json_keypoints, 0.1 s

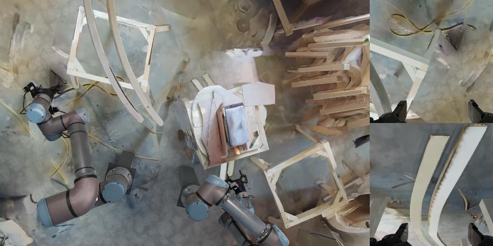R 127 -528 179, 60 35 -72, -50 87 0, 87. L 441 676 644, 38 17 -91, -42 91 0, 88. Camera 612 158 2325, -11 -12 -99, 27 -96 8
{"right": {"points": [55.0, -569.7, 264.7, 154.3, -574.2, 178.6, 100.4, -481.4, 178.5]}, "left": {"points": [395.5, 655.7, 753.6, 418.4, 725.1, 644.3, 463.6, 627.5, 644.7]}}

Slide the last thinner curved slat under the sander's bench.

{"right": {"points": [-0.8, -600.7, 305.2, 95.1, -607.2, 215.4, 40.9, -514.2, 215.3]}, "left": {"points": [395.3, 655.4, 753.5, 418.3, 725.0, 644.3, 463.5, 627.4, 644.6]}}
